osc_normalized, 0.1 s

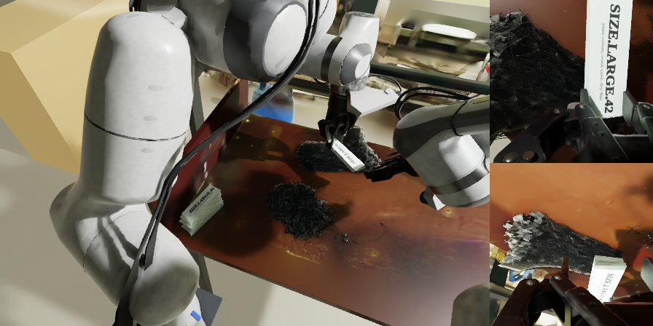R 484 -111 127, 34 45 -83, -79 61 0, 73. L 562 12 109, -14 -6 -99, -80 60 7, 35. Camera -119 12 731, 61 25 -75, 37 -93 -1

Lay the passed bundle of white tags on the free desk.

[0.000, 0.000, 0.000, 0.000, 0.000, 0.000, -0.65, -0.020, -0.023, -0.002, -0.003, -0.004, -0.002, 0.99]
